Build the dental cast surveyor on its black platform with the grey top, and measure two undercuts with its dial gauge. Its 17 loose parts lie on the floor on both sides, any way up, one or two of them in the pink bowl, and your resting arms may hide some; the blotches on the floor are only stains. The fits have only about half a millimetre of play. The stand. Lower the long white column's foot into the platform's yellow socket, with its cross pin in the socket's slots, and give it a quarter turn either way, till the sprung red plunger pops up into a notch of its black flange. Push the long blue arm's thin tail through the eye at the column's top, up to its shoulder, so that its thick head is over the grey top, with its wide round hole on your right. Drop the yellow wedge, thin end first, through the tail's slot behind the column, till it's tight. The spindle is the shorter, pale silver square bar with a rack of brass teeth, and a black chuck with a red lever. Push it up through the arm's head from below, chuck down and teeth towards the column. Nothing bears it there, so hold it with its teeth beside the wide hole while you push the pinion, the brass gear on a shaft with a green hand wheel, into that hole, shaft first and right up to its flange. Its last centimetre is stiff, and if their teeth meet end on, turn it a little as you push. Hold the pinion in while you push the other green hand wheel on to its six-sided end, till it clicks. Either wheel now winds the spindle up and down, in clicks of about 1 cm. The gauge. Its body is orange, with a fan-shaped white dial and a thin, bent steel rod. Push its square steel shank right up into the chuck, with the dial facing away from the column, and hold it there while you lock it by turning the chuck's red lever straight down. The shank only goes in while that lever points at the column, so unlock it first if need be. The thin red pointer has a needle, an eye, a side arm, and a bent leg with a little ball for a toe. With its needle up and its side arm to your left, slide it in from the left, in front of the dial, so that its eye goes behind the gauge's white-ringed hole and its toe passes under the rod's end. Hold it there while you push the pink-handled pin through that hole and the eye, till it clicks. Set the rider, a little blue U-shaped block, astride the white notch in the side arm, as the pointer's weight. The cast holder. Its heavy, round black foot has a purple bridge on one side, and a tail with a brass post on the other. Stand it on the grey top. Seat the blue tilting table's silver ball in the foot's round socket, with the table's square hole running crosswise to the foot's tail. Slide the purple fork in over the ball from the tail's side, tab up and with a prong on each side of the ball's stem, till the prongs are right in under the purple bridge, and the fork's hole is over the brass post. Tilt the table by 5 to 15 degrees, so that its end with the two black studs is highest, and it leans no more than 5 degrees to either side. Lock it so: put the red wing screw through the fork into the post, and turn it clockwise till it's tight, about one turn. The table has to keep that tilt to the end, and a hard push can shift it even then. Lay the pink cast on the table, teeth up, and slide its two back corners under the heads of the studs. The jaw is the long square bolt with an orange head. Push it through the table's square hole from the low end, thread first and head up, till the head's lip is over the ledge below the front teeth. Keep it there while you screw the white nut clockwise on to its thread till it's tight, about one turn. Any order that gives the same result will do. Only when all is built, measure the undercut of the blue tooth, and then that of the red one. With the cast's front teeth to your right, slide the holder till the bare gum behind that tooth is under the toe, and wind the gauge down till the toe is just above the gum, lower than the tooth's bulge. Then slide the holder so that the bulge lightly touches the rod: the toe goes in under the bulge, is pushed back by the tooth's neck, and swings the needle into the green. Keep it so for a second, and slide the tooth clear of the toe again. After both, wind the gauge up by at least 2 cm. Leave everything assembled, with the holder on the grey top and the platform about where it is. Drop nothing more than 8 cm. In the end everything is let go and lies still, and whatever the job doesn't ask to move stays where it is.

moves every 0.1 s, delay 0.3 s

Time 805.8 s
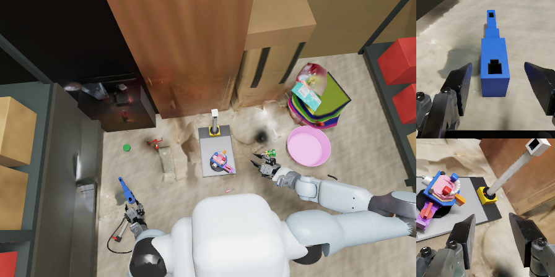C570 R549798334437552558529446579035e648692259 L389848286452551571583501556053e433744174

R518503492492504515500 Le495498501
R520505492493503515500
R521506492494503516500
R518506493496503515500
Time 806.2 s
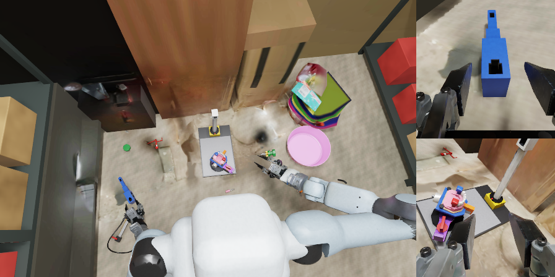C570 R554796331430546555544467583035e649690257 L389848286452551571583501556053e432743174

R516507494497502512500
R511506495496502507500
R507503498500501506500
R503500498502499505500e500524465
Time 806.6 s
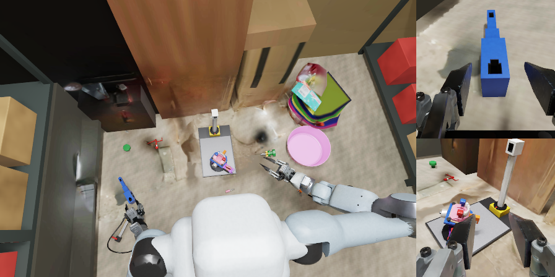C570 R560797328424532556554484583035e648693258 L389848286452551571583501556053e431743174

R506500498502500507500e498533452
R513500498501502508500e495536445
R521501498500504509500e492536442
R526502498499504509500e489533446
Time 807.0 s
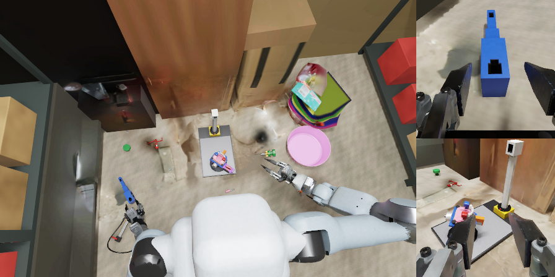C570 R560798327421528555554490583035e648698253 L389848286452551571583501556053e431743174

R524503499499504507500e489526461
R513502502500502503500
R504500502
hold
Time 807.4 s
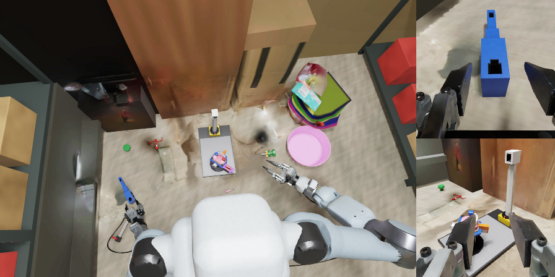C570 R564798326419518556557498582035e646710237 L389848286452551571583501556053e431743174

hold
hold
hold
L493507509
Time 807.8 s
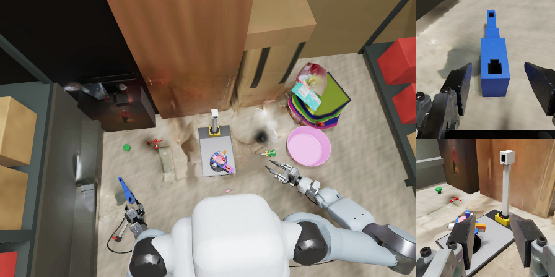C570 R566799326420517557558499581035e644713233 L389848286452551571583501556053e431744175

L486514518
L484515522
L487513519
L493509511
L494507510
L494509510
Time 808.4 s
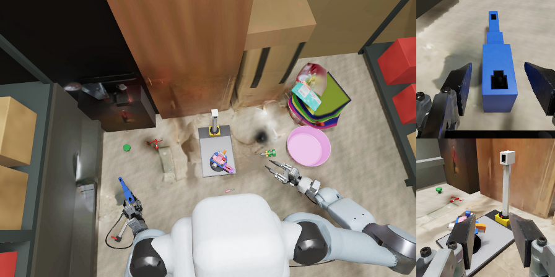C570 R566798326420517557558499582035e644713233 L384853292452551571583500556053e430748180

L493508512
L496505507
L497504506
L497505506
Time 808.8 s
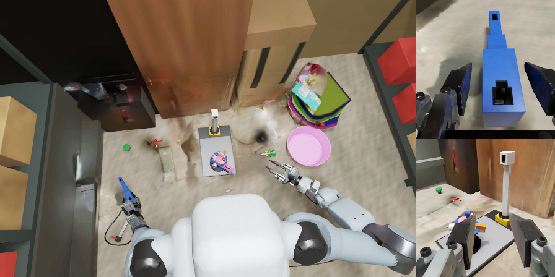C570 R566798326420517557558499582035e644713233 L381856296452551571583501556053e429751184

L497504507
L497505507
L497505506
L497504507
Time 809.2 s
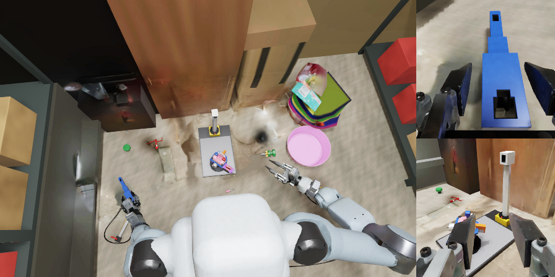C570 R566798326420517557558499582035e644713233 L380857298452551571583501556053e428753187

L498503504
L500502503
hold
hold
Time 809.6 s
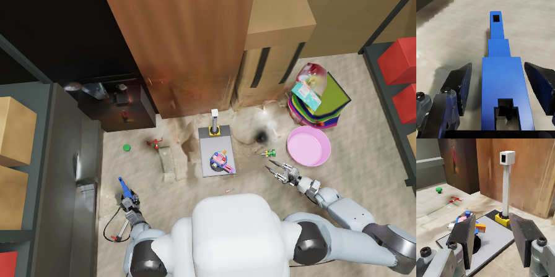C570 R566798326420517557558499582035e644713233 L378858300452551571583501556053e428754189

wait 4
L500500500501500500466
L500500500501499500466
L500500499500499500476
L500500500500500500487
